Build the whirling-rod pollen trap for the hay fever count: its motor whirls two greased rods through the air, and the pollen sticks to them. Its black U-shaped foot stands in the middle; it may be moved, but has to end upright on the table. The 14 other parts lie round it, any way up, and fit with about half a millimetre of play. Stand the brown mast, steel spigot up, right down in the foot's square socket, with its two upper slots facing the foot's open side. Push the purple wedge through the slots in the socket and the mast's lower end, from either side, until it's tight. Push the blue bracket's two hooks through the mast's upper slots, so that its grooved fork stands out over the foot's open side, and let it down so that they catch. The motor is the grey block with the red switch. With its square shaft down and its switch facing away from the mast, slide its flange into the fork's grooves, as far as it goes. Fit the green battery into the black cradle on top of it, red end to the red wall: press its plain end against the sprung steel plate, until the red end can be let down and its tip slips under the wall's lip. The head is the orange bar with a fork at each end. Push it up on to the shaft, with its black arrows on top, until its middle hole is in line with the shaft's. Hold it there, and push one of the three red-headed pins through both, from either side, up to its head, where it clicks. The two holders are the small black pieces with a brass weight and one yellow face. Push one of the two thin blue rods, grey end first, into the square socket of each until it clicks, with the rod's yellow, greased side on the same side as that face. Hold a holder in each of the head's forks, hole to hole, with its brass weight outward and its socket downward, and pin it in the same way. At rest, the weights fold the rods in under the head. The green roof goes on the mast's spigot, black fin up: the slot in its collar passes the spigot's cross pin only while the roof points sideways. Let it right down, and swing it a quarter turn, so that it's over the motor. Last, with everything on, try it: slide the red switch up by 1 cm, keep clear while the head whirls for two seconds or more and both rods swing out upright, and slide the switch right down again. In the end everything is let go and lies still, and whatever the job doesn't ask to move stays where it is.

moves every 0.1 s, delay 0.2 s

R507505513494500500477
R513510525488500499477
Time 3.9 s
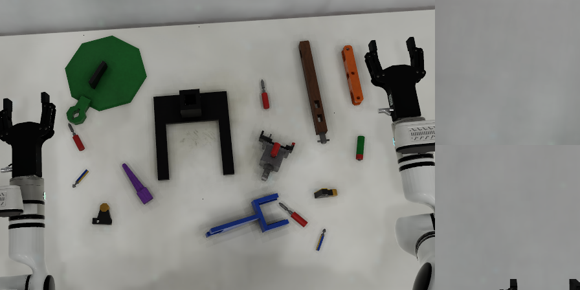C573 R581721363488497599599503512062e579680252 L420726336488501599598486512062e431683234

R515508525488501498485e505499499
R513505525487503499500
R511502529484505501500
R498495521484507501500
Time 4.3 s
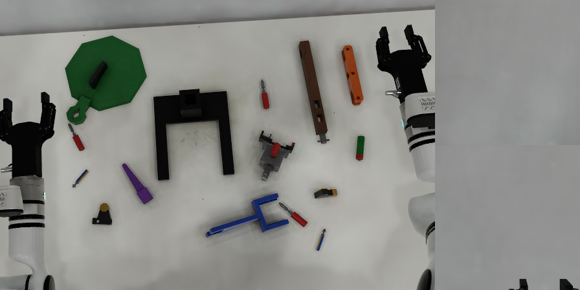C573 R584723370488509599599505511040e580680251 L420726336488501599598486512062e431683234

R486494510484508501500
R480500494488505500500
R488504486492504498500
R487510483492503499500
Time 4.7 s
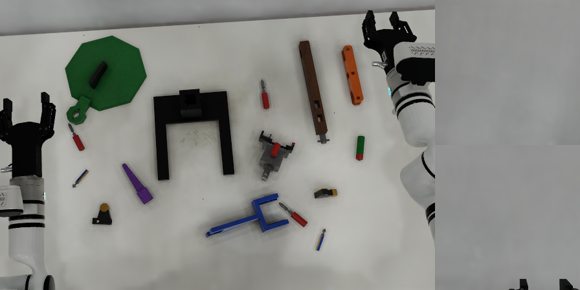C573 R577725378493535594599513502040e587679249 L420726336488501599598486512062e431683234

R480512481493501500500
R482515479494499499500
R482518478493499499500
R483520476493498498500
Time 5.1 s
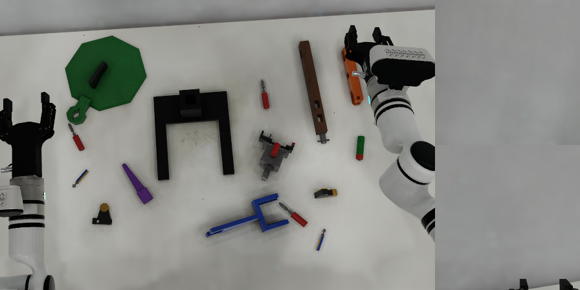C573 R570729371496545589599511499040e593676249 L420726336488501599598486512062e431683234

R483520476494497498500
R486521475494497498500
R486522475494496497500
R488522475495495496500
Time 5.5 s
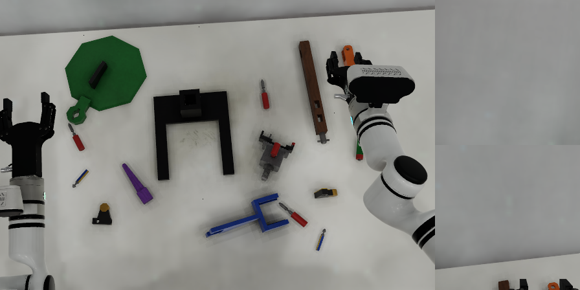C573 R563737361494553585600508502040e594677246 L420726336488501599598486512062e431683234

R489521476495496497500
R494514484497498498500
R495511488497498499500
R496511487497497498500
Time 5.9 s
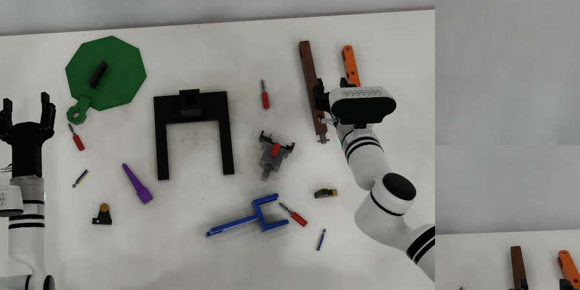C573 R558745352492559580600504508040e594678244 L420726336488501599598486512062e431683234

R496511488497497498500
R499509490498498498500
R499507492
R499506493499499499500
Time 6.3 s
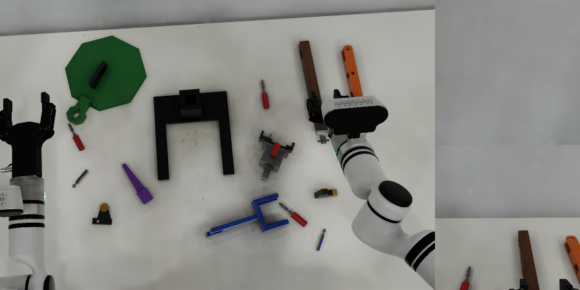C573 R555749348490562578599502511040e594678243 L420726336488501599598486512062e431683234

R497506493498498499500e504497503
R498506494e504497504
R500503496499499499500
R499503496
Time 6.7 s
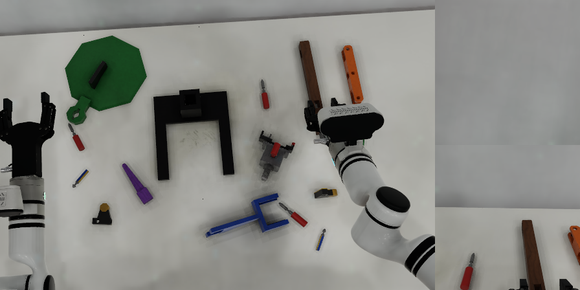C573 R555752345489564576599501513040e594678242 L420726336488501599598486512062e431683234

R500502498
hold
hold
hold
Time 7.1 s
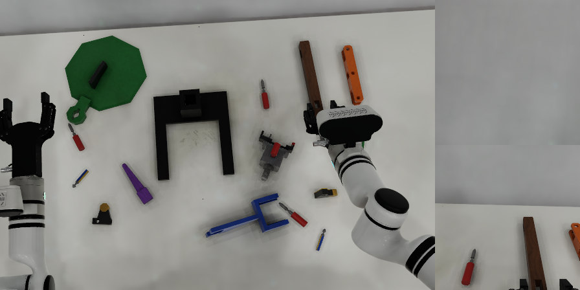C573 R554753344489564576599500514040e595678243 L420726336488501599598486512062e431683234

R498506510500499500500
R496510520
R494507521
R492505517
R494506514
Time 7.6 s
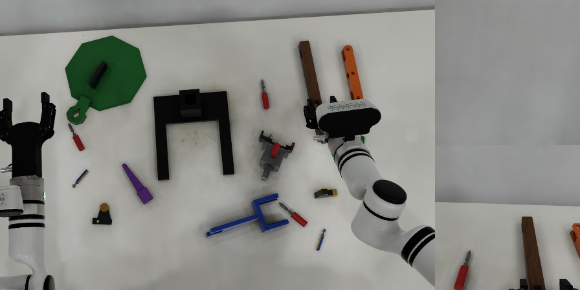C573 R555756348489565576599500515040e592678246 L420726336488501599598486512062e431683234

R496506512
R496504508
R497503506
R497503506
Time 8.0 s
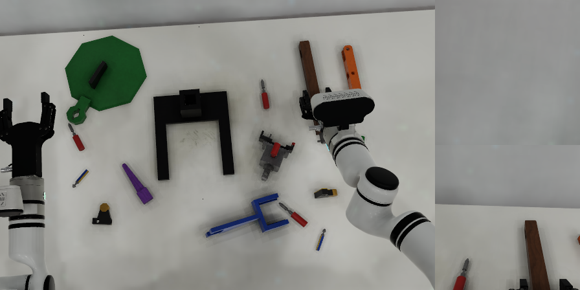C573 R553758353489564576599500515040e588678251 L420726336488501599598486512062e431683234

R497504506
R497504506
R497503506
R497502503500500500460
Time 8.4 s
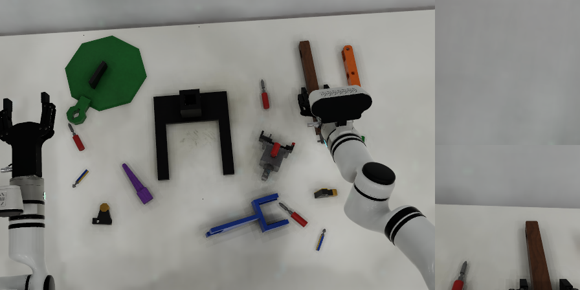C573 R553760355489564576599500515040e585678252 L420726336488501599598486512062e431683234

R497501501500500500460
R499500501500500500474
R500500501500500500481e502497504
R500500500500500500481
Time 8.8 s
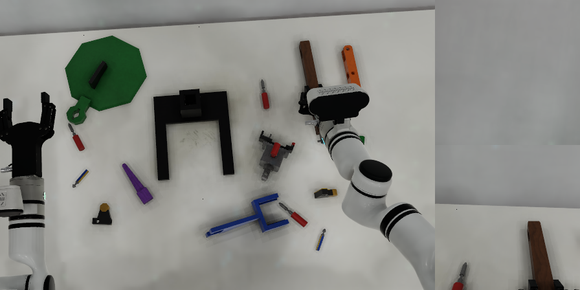C573 R552761356489564576599500515020e583678253 L420726336488501599598486512062e431683234

R501499501500499499481
hold
hold
hold
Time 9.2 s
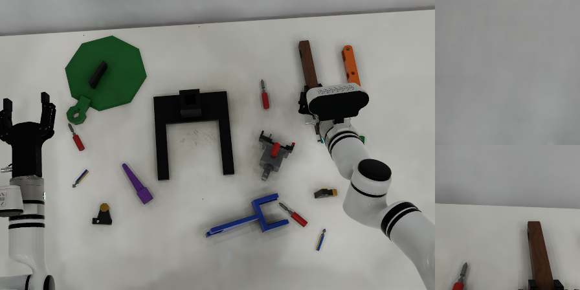C573 R552761357488564576599500515020e584678254 L420726336488501599598486512062e431683234

hold
R500487500
R500475500
R499473498503493499490
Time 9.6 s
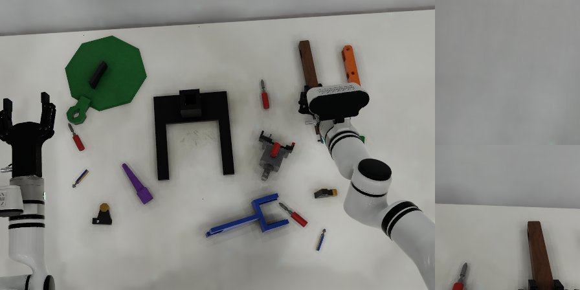C573 R552760356488565575599500515020e585677254 L420726336488501599598486512062e431683234

R500478493506486497490
R498478488508483497490
R495475486508483497490
R493474485509483497490
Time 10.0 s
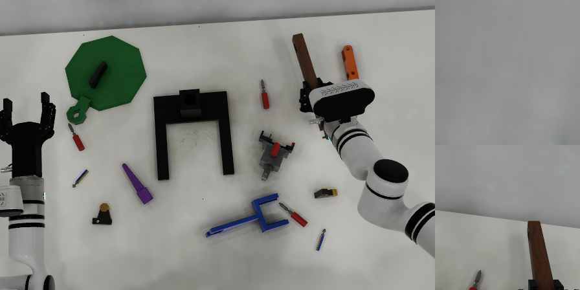C573 R550751355481562576597497526020e594674254 L420726336488501599598486512062e431683234

R493473486509483497490
R494474485510484497490
R493473485511484497490
R492475483510485497490
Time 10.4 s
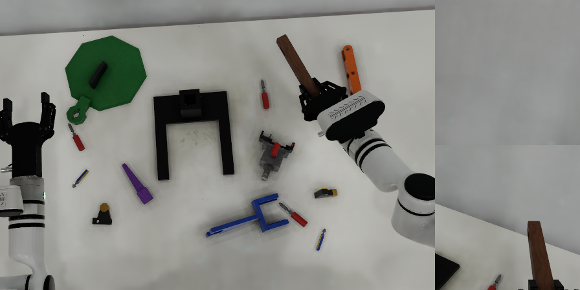C573 R546739349463552577586487550020e604671246 L420726336488501599598486512062e431683234

R491474483511485497490
R492473484512485498490
R491476483512485498490
R489476483512486499490
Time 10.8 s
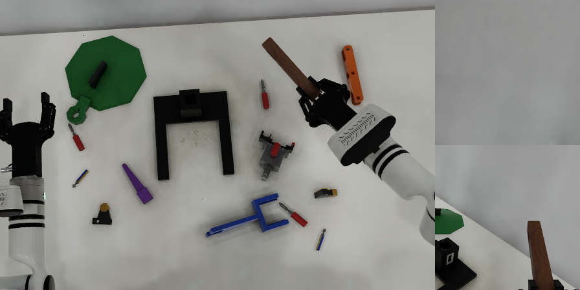C573 R542727344448541575571473564020e607671238 L420726336488501599598486512062e431683234

R490475483512487499490
R490474483513487499490
R490474484514487499490
R490475485514488500490
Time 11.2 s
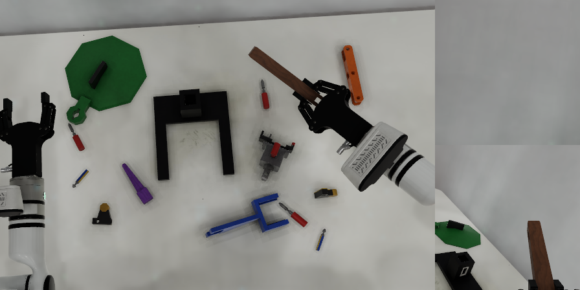C573 R539716338435529570556457571020e607672232 L420726336488501599598486512062e431683234

R490476486514488500490
R494486491525489486490
R497496497537490473490
R498500498541491469490
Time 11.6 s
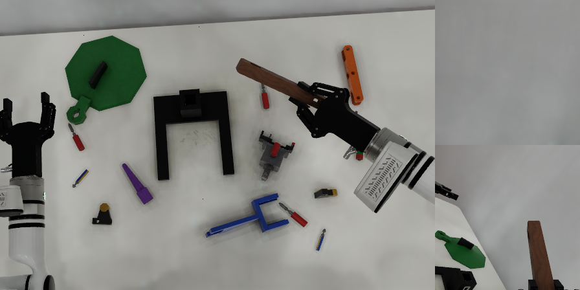C573 R535706333424518563540436566020e605674231 L420726336488501599598486512062e431683234

R498501498540491469490
R498501499540491469490
R498500499540491469490
R498500499540491469490
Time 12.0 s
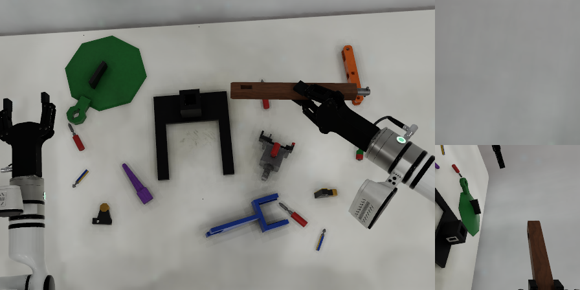C573 R535706333424517563492402517020e601676230 L420726336488501599598486512062e431683234

R498499499540491469490
R490502501522497476490
R482505503504505483490
R475504505500507483490
